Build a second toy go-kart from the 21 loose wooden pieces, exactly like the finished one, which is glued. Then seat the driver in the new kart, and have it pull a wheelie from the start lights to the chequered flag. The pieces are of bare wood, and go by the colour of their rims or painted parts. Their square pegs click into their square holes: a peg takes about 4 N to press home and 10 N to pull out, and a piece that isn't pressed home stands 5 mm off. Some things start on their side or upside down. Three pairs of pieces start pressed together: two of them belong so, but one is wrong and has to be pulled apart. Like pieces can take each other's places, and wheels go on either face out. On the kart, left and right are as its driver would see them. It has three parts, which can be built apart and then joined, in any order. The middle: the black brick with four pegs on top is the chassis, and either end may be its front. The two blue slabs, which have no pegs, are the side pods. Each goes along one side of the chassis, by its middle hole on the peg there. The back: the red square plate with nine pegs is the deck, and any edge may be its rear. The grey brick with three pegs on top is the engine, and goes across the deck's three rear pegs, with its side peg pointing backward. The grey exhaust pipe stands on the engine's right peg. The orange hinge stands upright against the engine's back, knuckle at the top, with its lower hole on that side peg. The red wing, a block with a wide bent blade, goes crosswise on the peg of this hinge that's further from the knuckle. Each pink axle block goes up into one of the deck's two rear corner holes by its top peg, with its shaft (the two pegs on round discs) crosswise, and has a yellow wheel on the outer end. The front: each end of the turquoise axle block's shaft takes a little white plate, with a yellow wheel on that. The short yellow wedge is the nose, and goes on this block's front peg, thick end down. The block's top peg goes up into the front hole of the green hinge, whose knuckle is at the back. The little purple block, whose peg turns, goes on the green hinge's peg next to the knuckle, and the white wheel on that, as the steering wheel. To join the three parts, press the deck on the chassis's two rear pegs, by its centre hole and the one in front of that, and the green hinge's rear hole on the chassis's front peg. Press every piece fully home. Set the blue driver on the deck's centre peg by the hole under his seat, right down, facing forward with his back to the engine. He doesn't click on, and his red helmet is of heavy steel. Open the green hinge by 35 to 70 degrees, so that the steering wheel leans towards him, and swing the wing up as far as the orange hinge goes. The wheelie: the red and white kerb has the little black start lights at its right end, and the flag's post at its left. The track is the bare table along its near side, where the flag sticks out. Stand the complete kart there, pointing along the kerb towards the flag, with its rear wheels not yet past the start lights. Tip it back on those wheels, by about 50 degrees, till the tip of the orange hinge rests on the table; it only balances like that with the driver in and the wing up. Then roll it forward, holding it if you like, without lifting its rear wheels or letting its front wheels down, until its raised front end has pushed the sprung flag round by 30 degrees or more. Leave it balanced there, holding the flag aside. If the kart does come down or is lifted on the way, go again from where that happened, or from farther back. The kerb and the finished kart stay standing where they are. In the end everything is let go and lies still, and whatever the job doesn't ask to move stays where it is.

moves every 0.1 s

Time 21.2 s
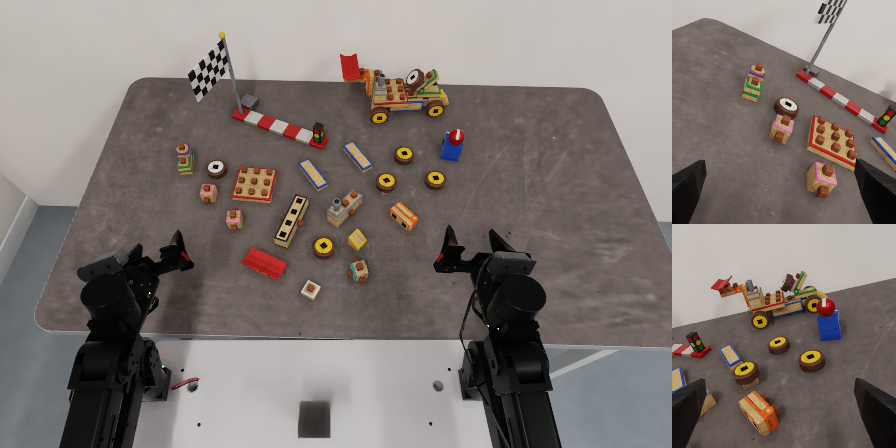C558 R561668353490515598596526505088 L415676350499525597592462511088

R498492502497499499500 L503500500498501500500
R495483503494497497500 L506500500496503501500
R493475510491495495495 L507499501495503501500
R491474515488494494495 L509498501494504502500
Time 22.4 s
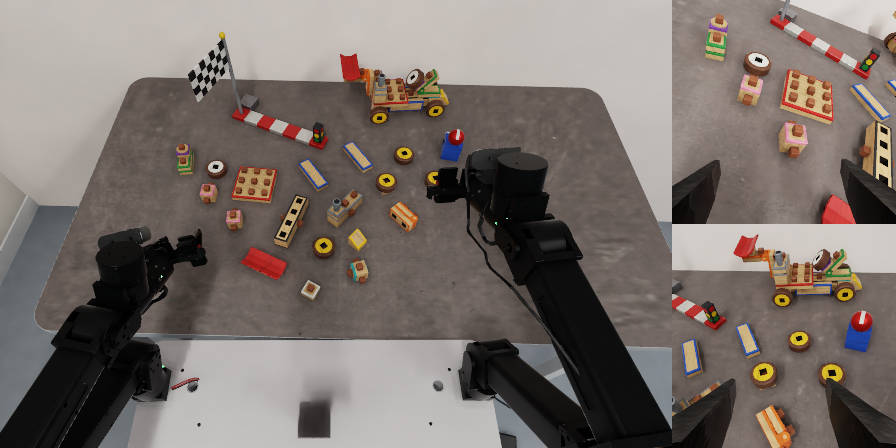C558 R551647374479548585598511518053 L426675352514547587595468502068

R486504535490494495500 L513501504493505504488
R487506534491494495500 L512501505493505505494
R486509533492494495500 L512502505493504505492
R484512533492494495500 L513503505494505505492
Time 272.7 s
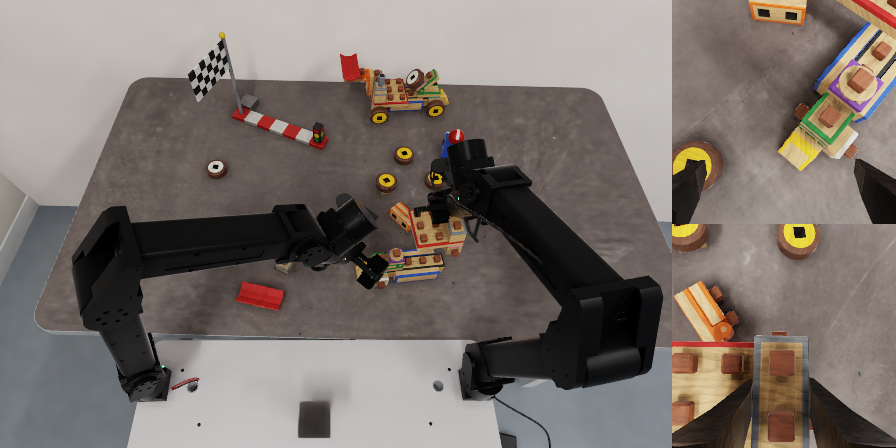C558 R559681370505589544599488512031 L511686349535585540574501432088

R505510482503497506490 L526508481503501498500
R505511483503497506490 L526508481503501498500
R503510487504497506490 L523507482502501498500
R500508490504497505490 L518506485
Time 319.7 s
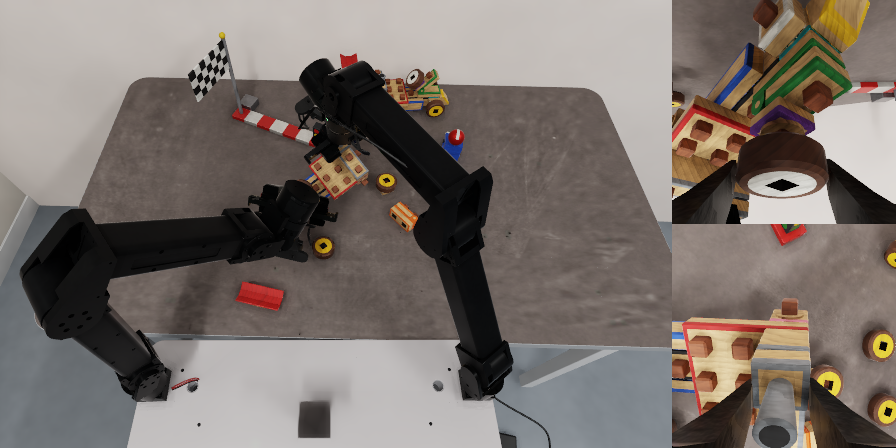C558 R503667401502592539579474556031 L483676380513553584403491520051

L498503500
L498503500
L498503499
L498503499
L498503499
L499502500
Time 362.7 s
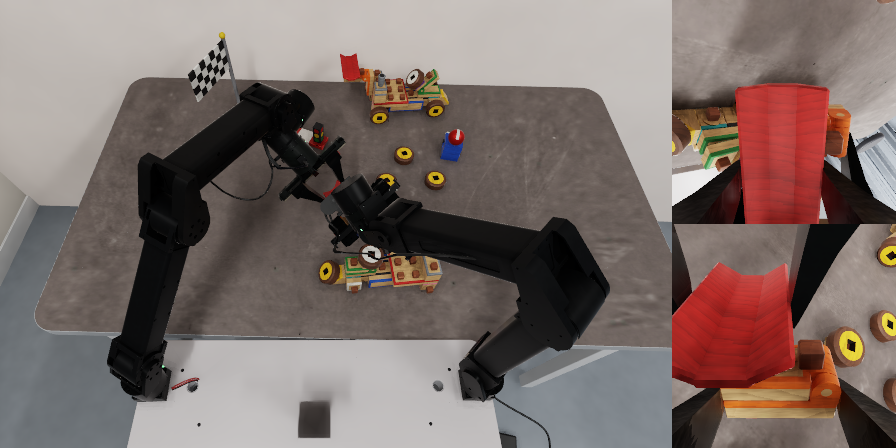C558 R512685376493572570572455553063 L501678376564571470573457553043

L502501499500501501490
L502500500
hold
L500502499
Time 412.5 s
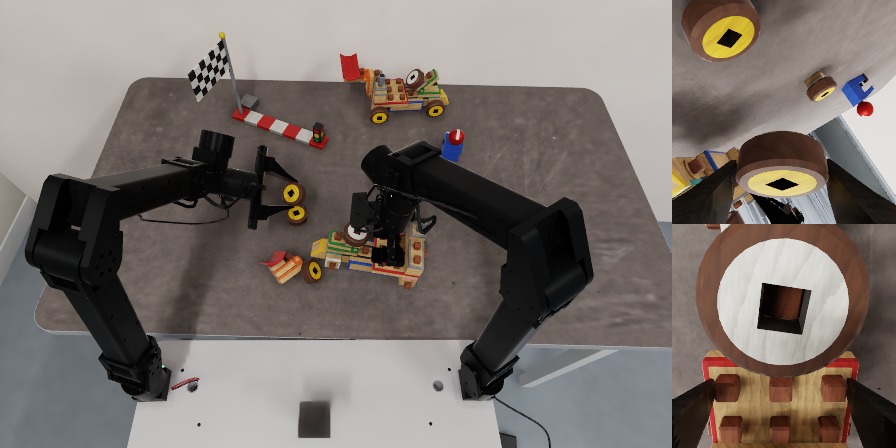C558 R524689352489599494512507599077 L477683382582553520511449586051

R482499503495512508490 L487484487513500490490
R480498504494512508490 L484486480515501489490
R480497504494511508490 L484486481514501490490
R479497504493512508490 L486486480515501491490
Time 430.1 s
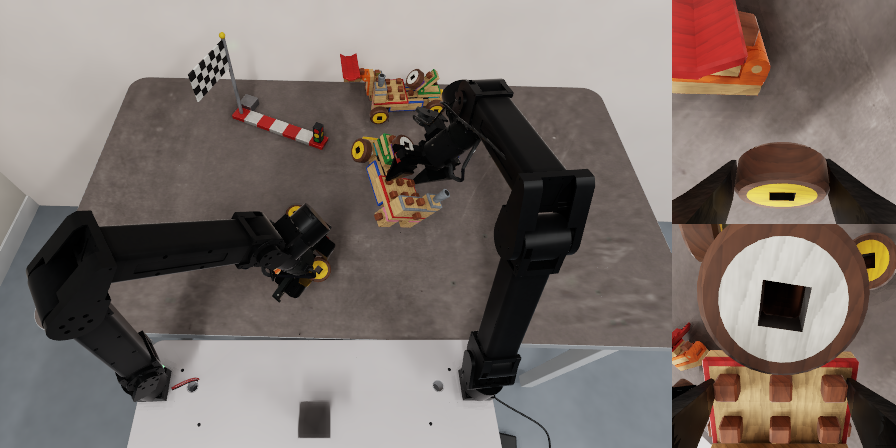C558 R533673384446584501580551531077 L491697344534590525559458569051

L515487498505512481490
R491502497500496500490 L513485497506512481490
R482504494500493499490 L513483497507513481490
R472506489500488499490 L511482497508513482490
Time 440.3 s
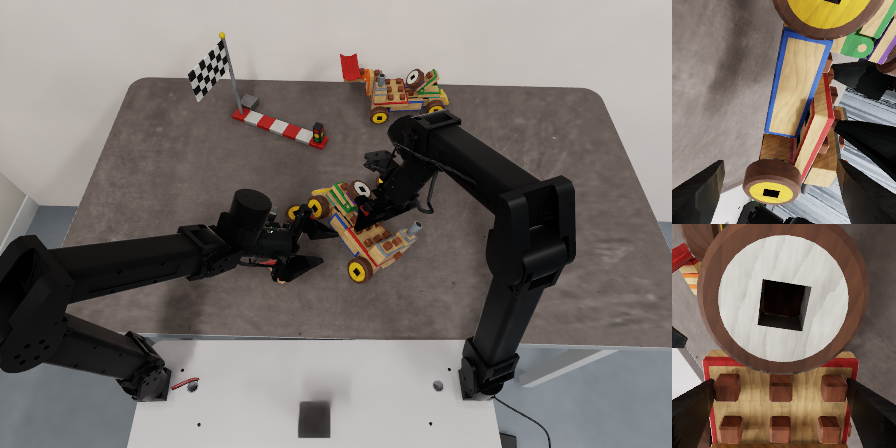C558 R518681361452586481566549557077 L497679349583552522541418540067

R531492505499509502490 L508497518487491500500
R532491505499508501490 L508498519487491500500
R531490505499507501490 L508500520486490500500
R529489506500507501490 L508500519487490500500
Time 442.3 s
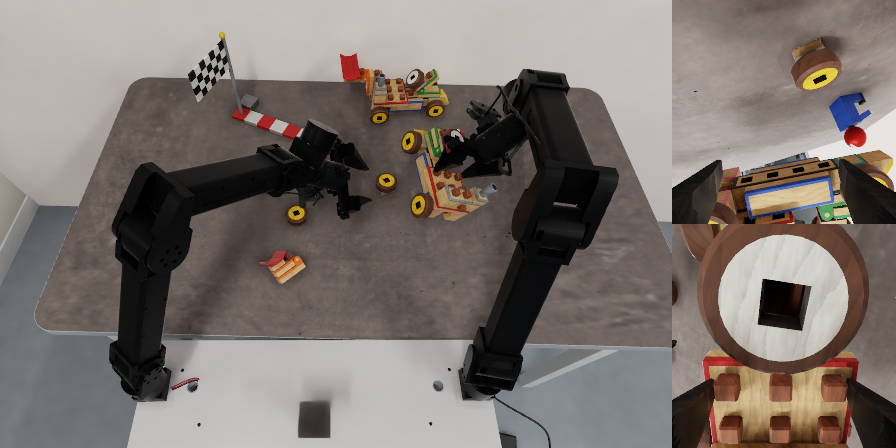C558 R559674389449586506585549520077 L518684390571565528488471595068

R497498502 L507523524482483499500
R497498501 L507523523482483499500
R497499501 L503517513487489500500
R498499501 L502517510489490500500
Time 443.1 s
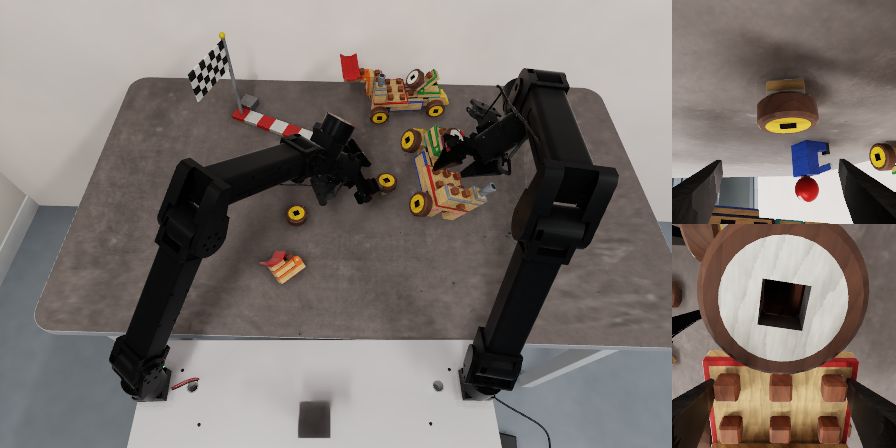C558 R558674390448585506584550520077 L523693402566569530463495593068

L502513503495497501500
L502514501495497501500
L502513501496497501500
L502513501496498501500
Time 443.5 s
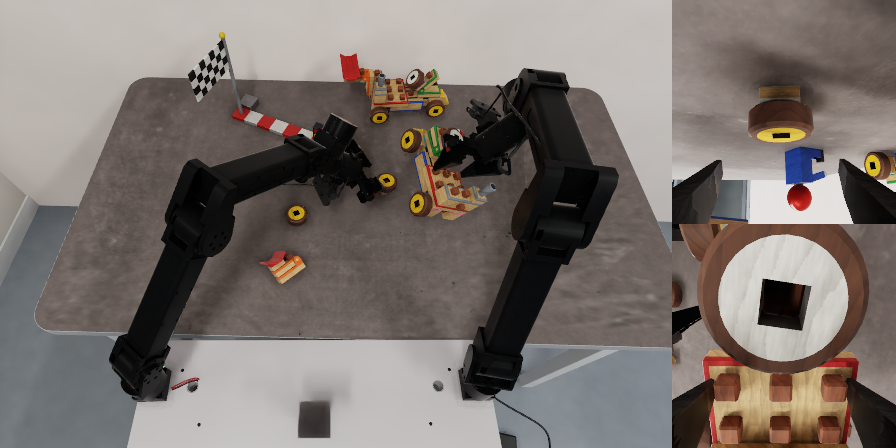C558 R558674390448585506584550520077 L525695404565570530461497592068

L503513501496498501500
L503512500496498501500
L501510498496498501500
L499508497497499501500
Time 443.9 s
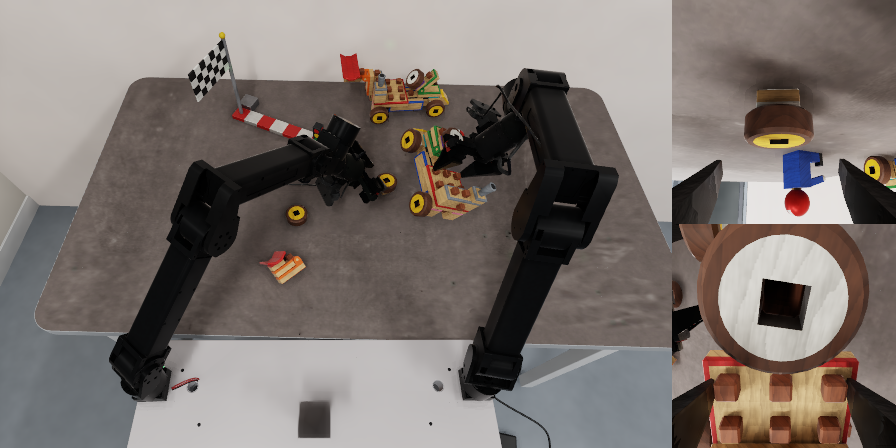C558 R558674390448585506584550520077 L526697405565570530460498591068

L498507497497499501500
L498507497497499501500
L499506498497499501500
L499506498
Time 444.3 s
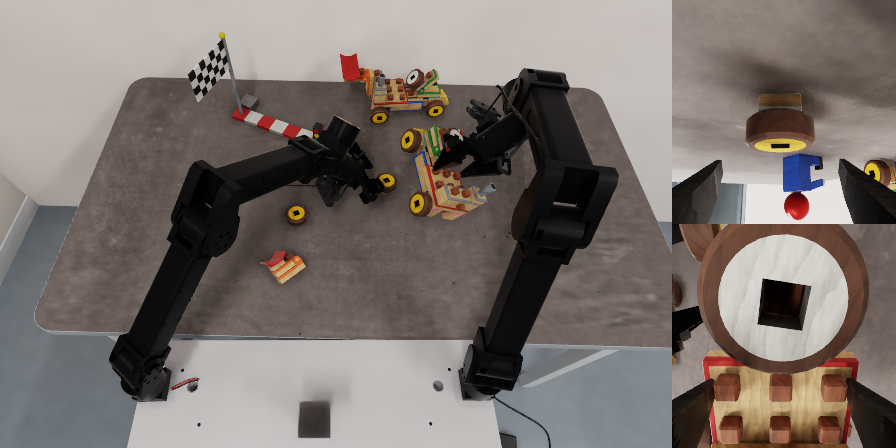C558 R558674390448585506584550520077 L526698404564571529459499591068

L499504498
L499502499
hold
hold
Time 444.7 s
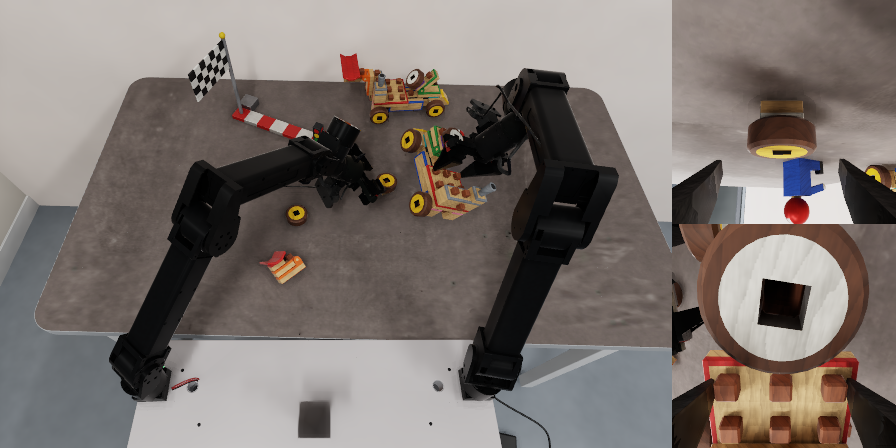C558 R558674390448585506584550520077 L525698404564571529459500591068

hold
L504504502
L508509504
L513514505
L515517506
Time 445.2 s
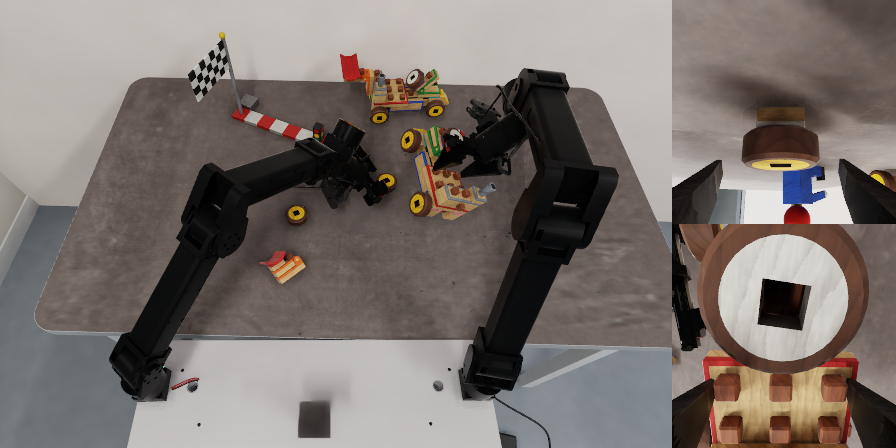C558 R558674390448585506584550520077 L529702406564571529459500591068

L512513505
L508510504
L505505503
L503503502
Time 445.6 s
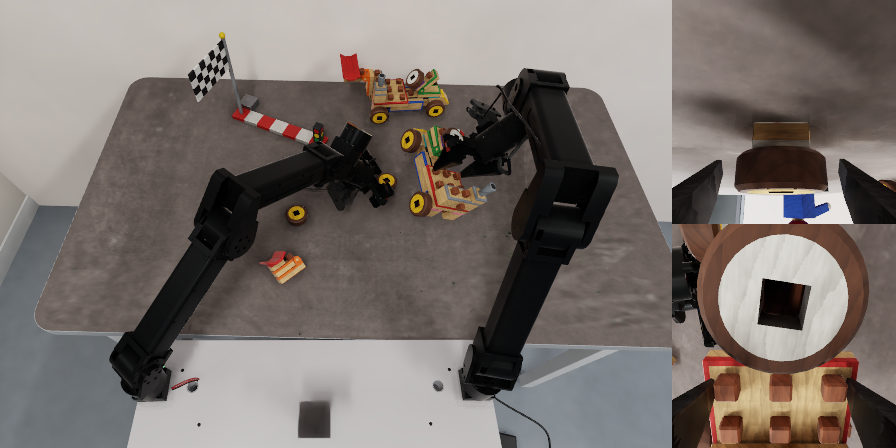C558 R558674390448585506584550520077 L532706407564571529459500591068

L502501501500500500460
L501500501500500500460
L500500500500500500460
L500500500500500500460
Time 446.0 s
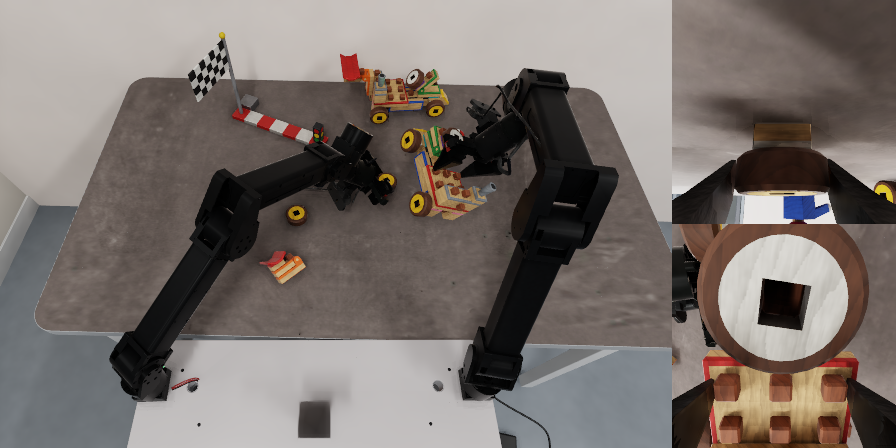C558 R558674390448585506584550520077 L532706407564571529459500591051

L500500500500500500460
L501500500500500500460
L500495500
L500490500
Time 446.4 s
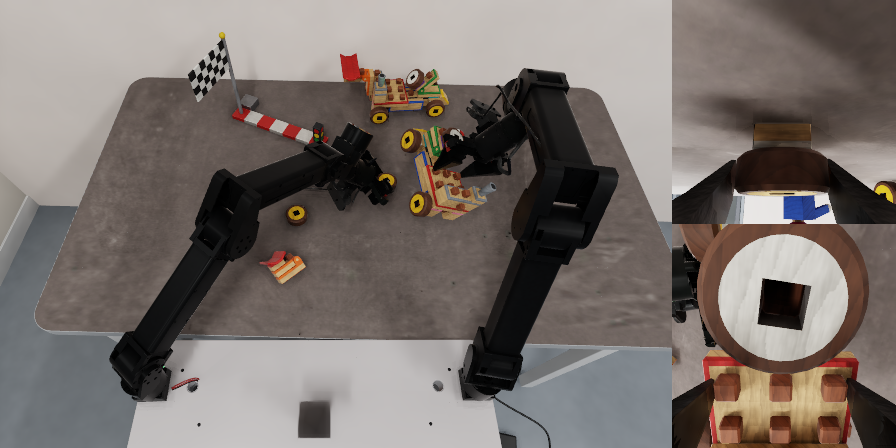C558 R558674390448585506584550520077 L532706407564572528459501591051

L500482500
L501475500
L501474500
L501476500
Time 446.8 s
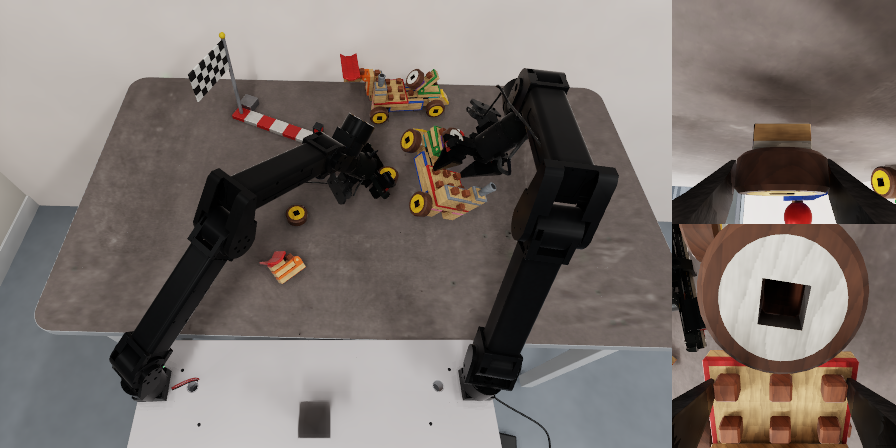C558 R558674390448585506584550520077 L532700407564572528459501591051

L500486500
L500493500
L500496500
L500495500
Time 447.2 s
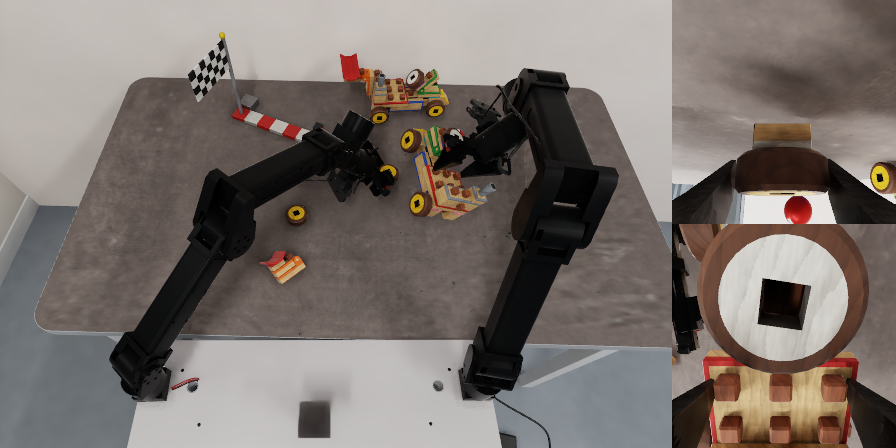C558 R558674390448585506584550520077 L532698407563572528459501591051

L500495501
L501494501
L501495501
L500497500
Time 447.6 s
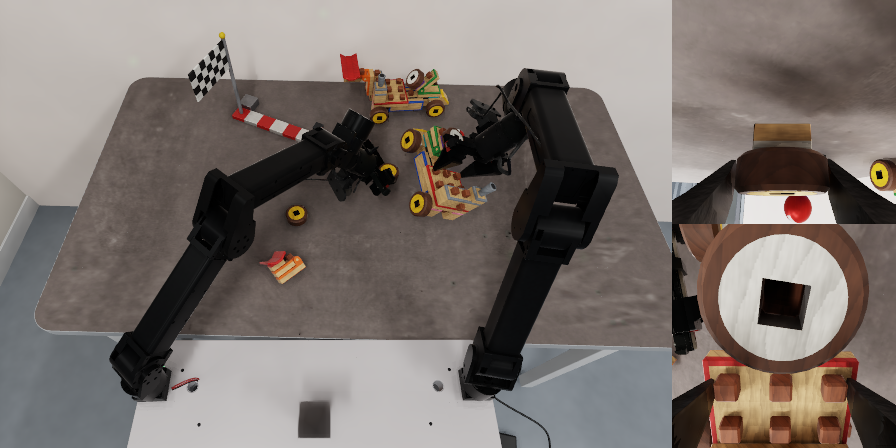C558 R558674390448585506584550520077 L532697407564572528459501591051

hold
hold
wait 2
R497501497502497498490 L490502501497501501490
R494503494504494497490 L479504502494501501490
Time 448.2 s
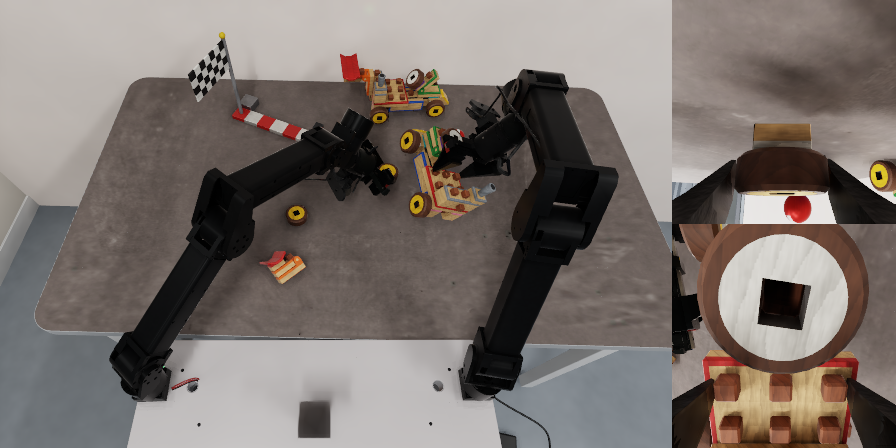C558 R557674389448585506584550521077 L531697407563573527459502591051

R492504492506490495490 L467506501490501501490
R493505492507488493490 L461506501488502501490
R495506494507489492490 L466505498488503500490
R495506496508489492490 L468504493487503499490
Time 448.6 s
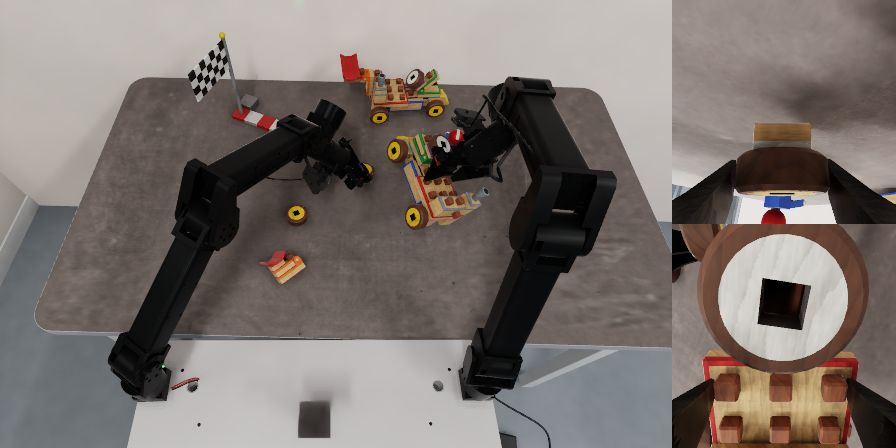C558 R553676386451587505582544537077 L516698409563576517459515590051

R495506499508489492490 L466502491486502498490
R494505500508488492490 L464501490486502498490
R498504500506493494490 L477500494491501498490
R498504500506493494490 L477498492490501497490
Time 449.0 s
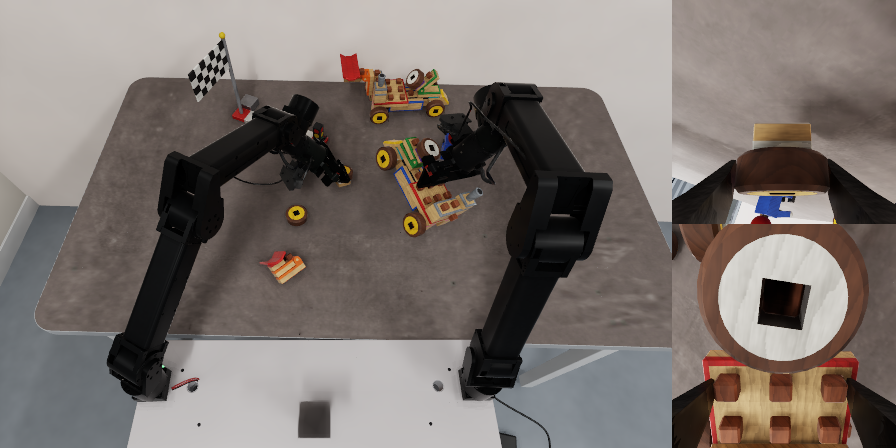C558 R550677385455589505579537549077 L505699408564576507458527587051

R497504502508490493490 L473496488487501495490
R494505502509488492490 L466494488485501495490
R493505502509488492490 L462493490486499494490
R493504503509487491490 L465491486485499493490
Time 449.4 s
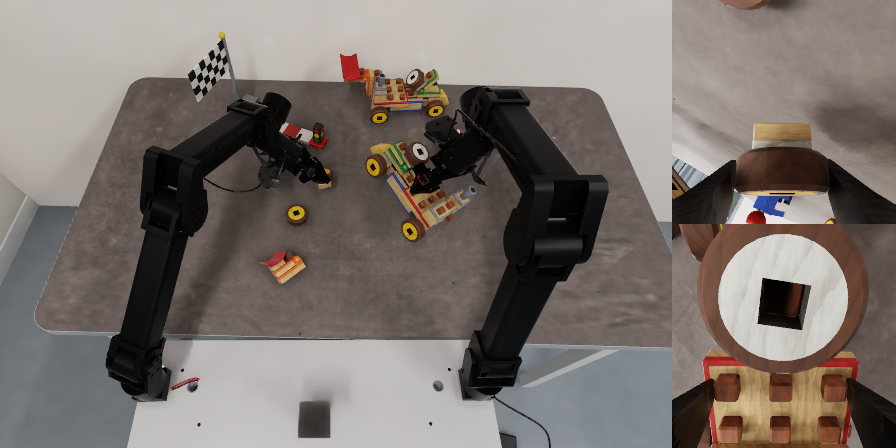C558 R546679384460591507572527564077 L491696404570572496460544580051

R495504504509489492490 L472489486486499492490
R495504504510488492490 L473487486486498491490
R494503505510487491490 L471484485485497490490
R495502506509489492490 L475485488488497491490
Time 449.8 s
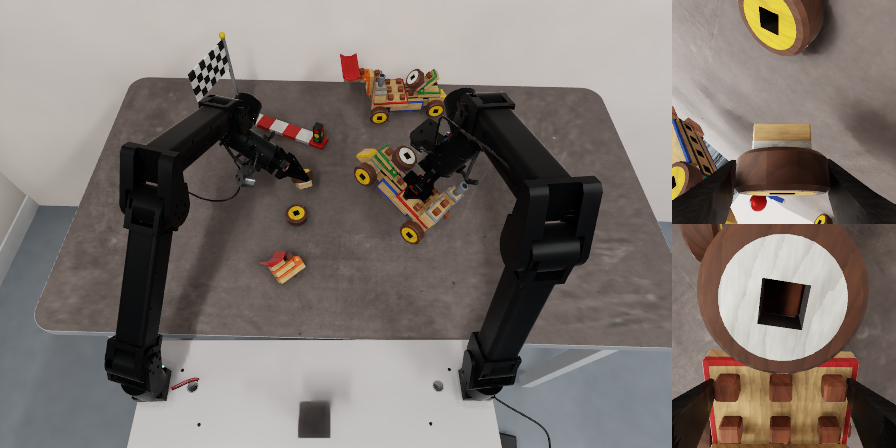C558 R542680384465593510562515577077 L480692401577563489462560570051

R493502506510489492490 L475483488488496490490
R492503506511487491490 L474480486487495488490
R495502506510489492490 L479482488488496490490
R493501507511488492490 L478481490489494490490
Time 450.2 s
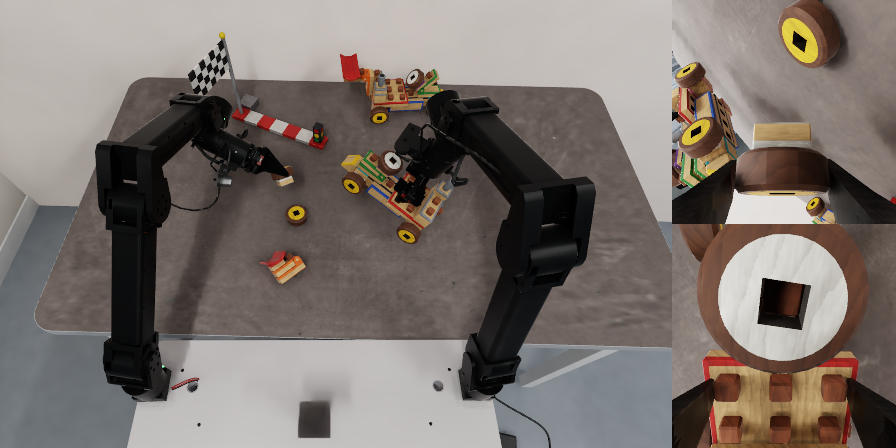C558 R537681385468594513549504587077 L470686398584552487465572560051

R491501508513486490490 L477479488488493488490
R487500508515484489490 L485484487489494489490
R486499508515484490490 L492492486492496491490
R486498510515484489490 L501497489495499495490
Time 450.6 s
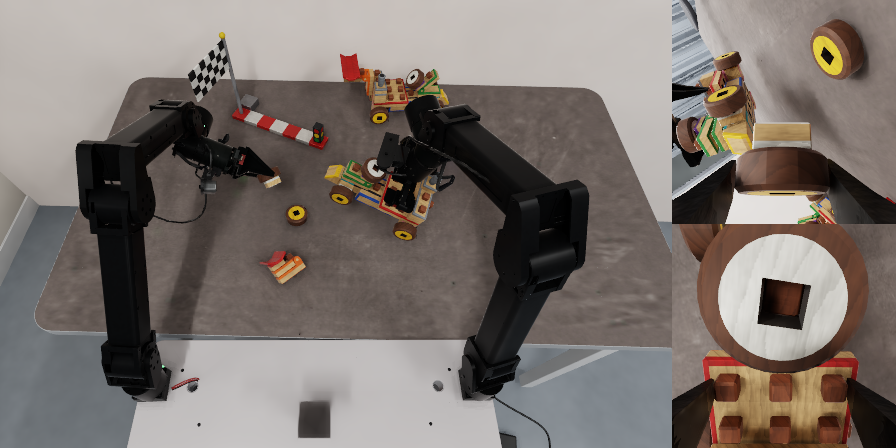C558 R530682385473594519528489595077 L464682394590542488469581550051

R486498511516484489490 L502496495498499497490
R485498510516484489490 L502496498
R484496510516484490490 L502496498498500498490
R483495511517484490490 L501496497497500498490
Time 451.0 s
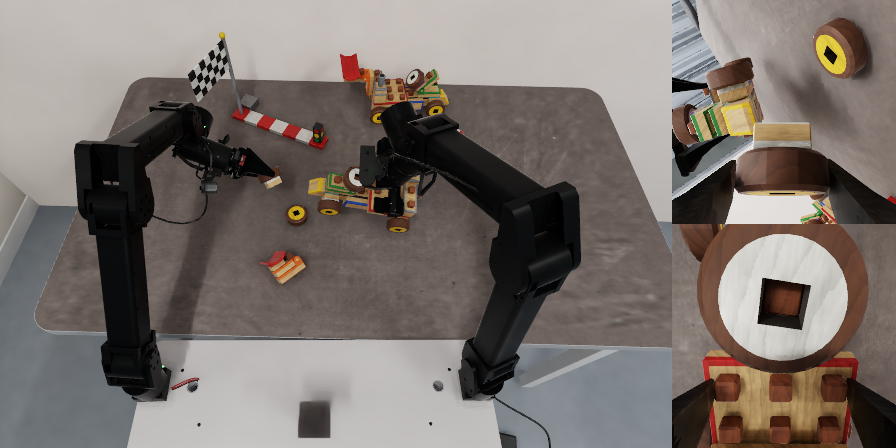C558 R522683385476593527503473596077 L465682394590542489469580551051

R482494511517485489490 L501497497496500498490
R481493511518485489490 L501499497497500498490
R480493511518485490490
R478492512518486490490
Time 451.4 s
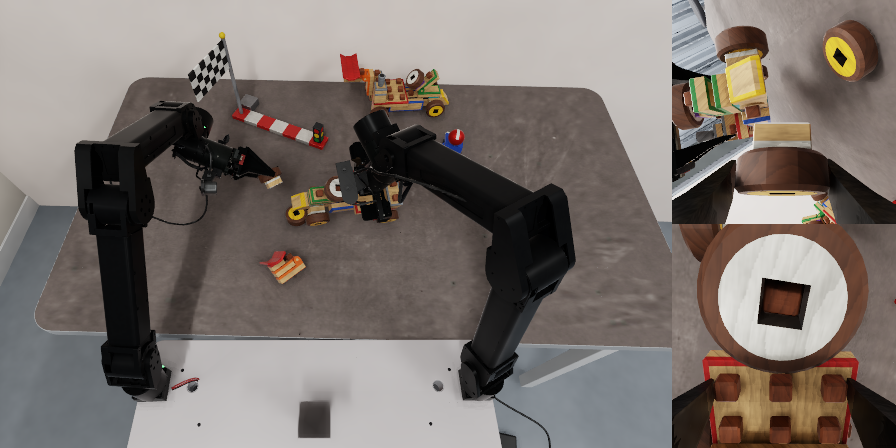C558 R512682385477591536478460589077 L465681393591540488470582549051

R475491513519486490490
R475493514517489492490
R478495515514493494490
R483494516513496495490
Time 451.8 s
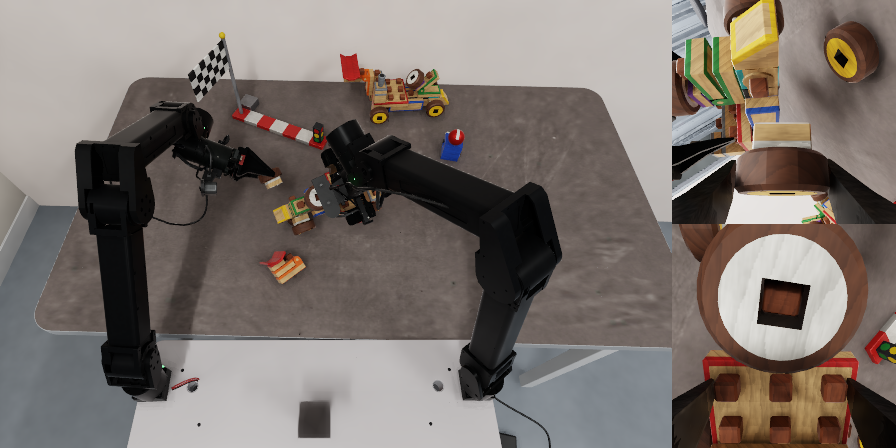C558 R502683385476588542460452578077 L465681393591539488471582548051

R487491517513498496490
R494490516511500497490
R496491515509502498490
R496492515508502498490
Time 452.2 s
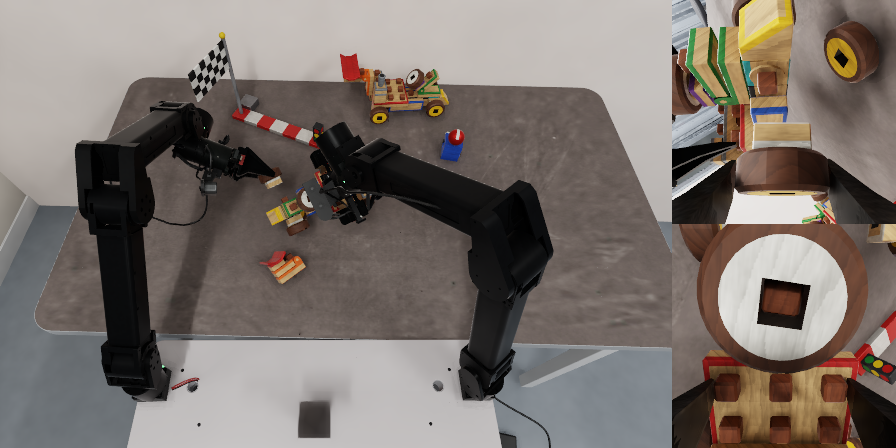C558 R498683386476586545455449574077 L465681393591539488471582548051

R495492515509502498490
R495492514509502498490
R495492515509502498490
R495492516509502499490
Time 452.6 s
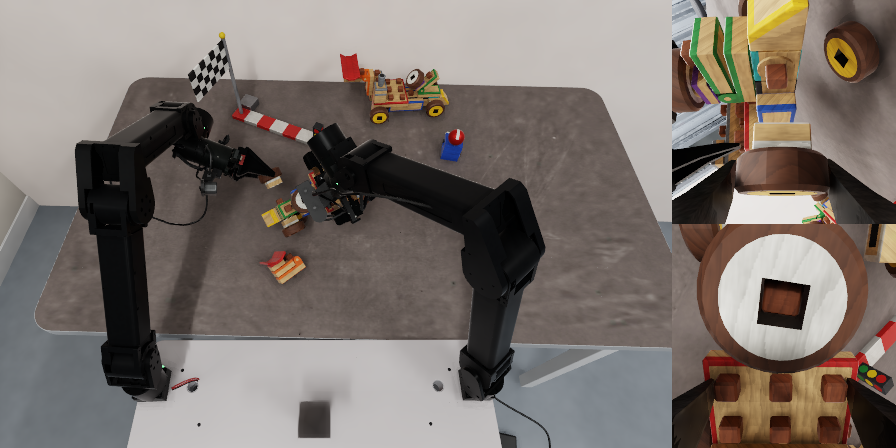C558 R495684386476586545453449572077 L465681393591539488471582548051

R496491516509503499490
R499490514508503499490
R501490514508504499490
R502491513507504499490
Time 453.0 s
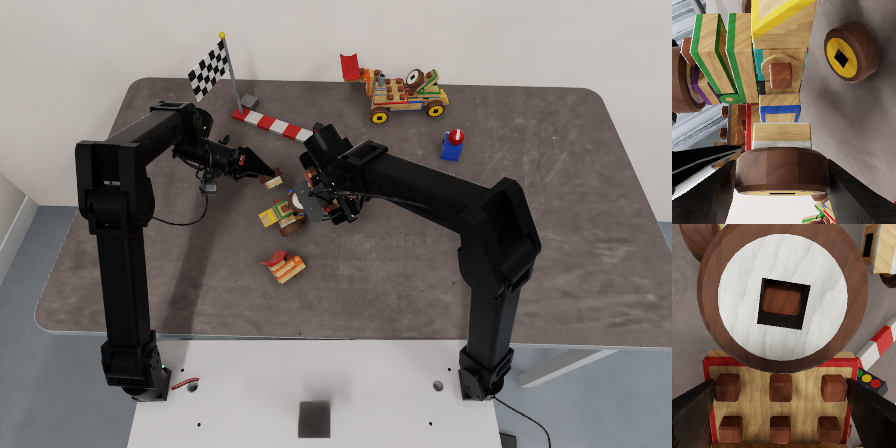C558 R493683387475585546452448571077 L465681393591539488471582548051

R503491513507504499490
R503491513507504499490
R503491513507504499490
R502492511506503500490
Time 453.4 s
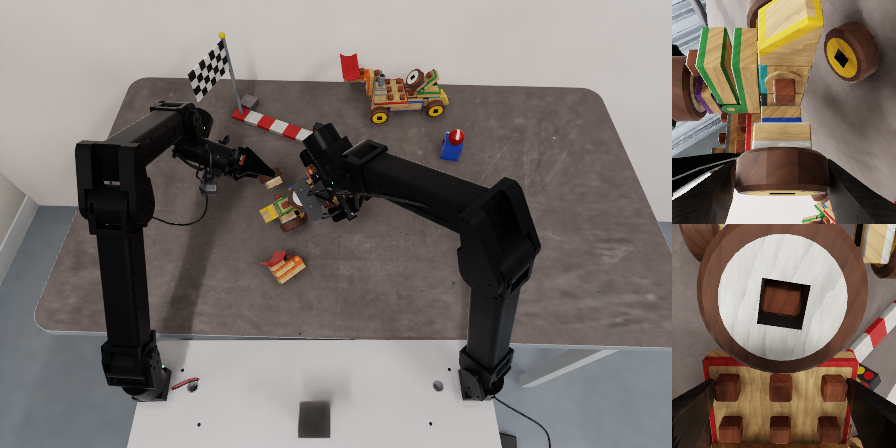C558 R493682389477584550453446570077 L465681393591539488471582548051

R501495507504502500490
R501498503
R501499501
hold
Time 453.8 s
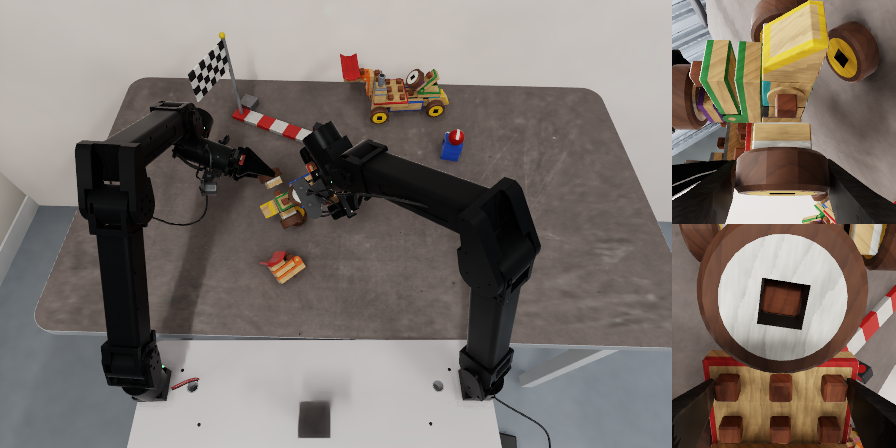C558 R494681390478583552453444569077 L465681393591539488471582548051

hold
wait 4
L499502500501499498490
L499504499501497495490
L500503499501498496490
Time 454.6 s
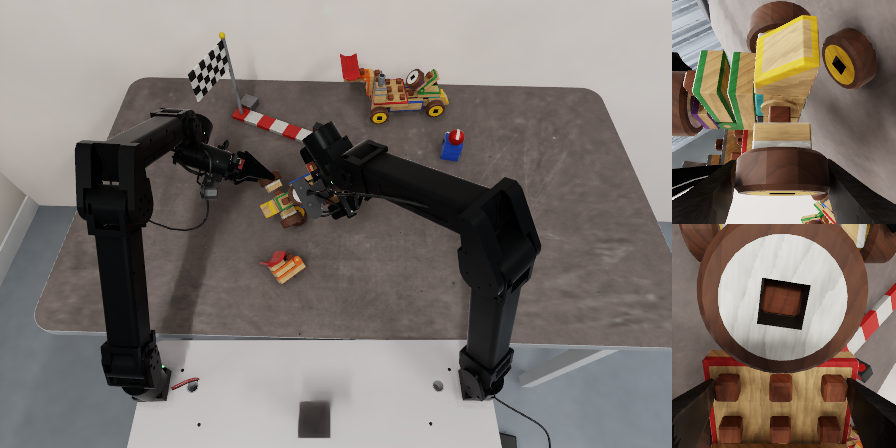C558 R494681390478582552454444569077 L465683392593536489473584548051

L501499500
L501498499
L501498500
L501497500
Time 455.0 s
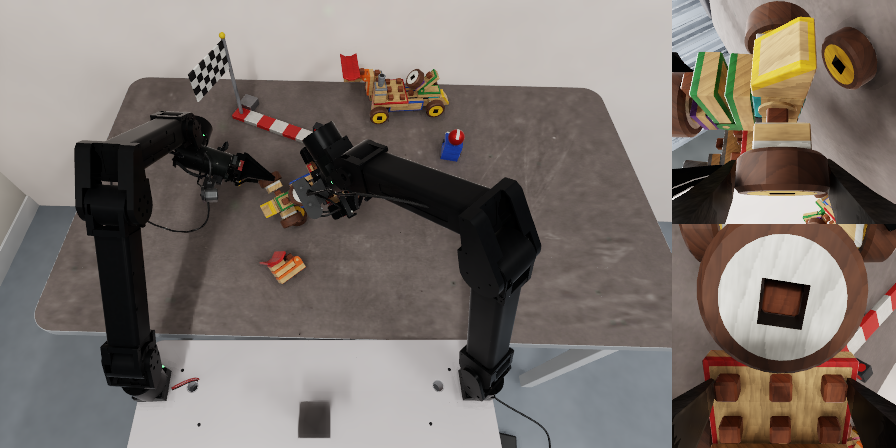C558 R494681390478582552454444569077 L465683392593535490473584548051

L501497500
L501497500
L501497500
hold
hold
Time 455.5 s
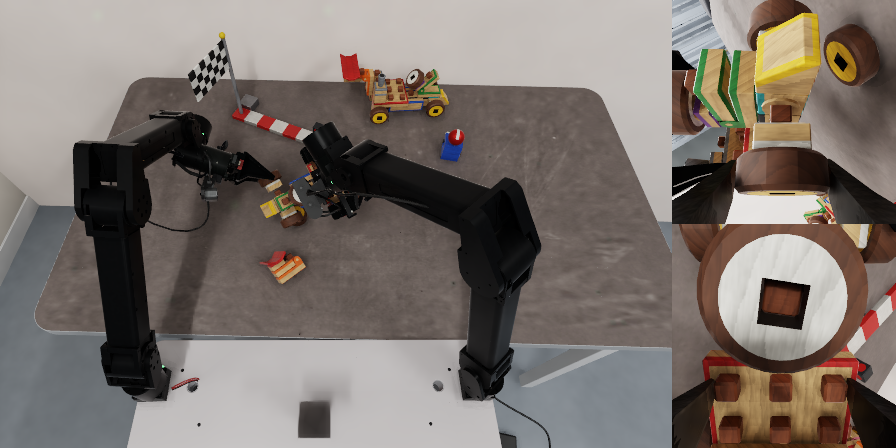C558 R494681390478582552454444569077 L465683392593535490473583548051

hold
hold
L501500500
L502500500
L502500499
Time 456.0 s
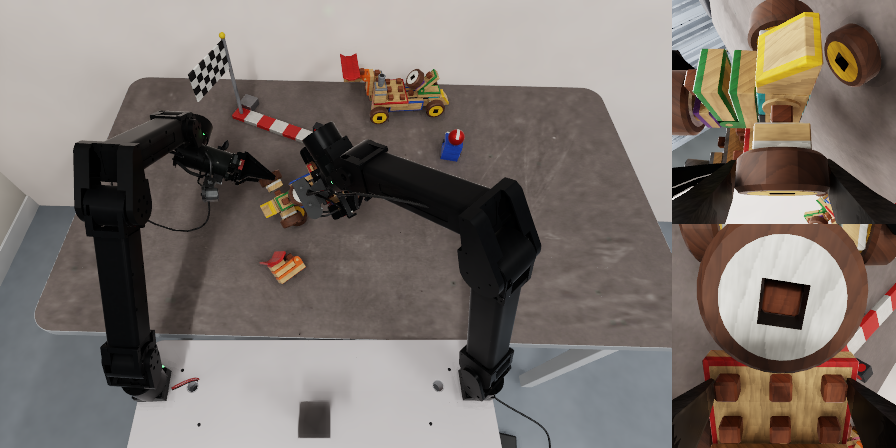C558 R494681390478582552454444569077 L465683392593535490473583548051

L502501499
L501501499
L501502499
L501502499499501500490
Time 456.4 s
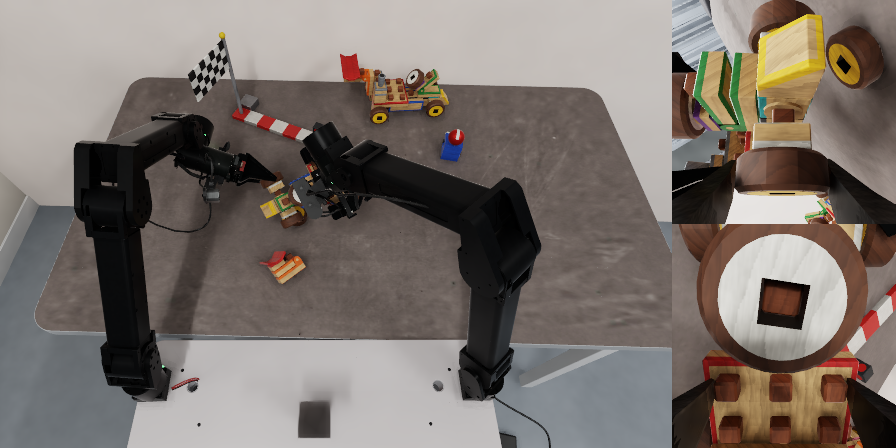C558 R494681390478582552454444569077 L466683392593535490474583548051

L501502498
L501504497
L501505497
L501504498
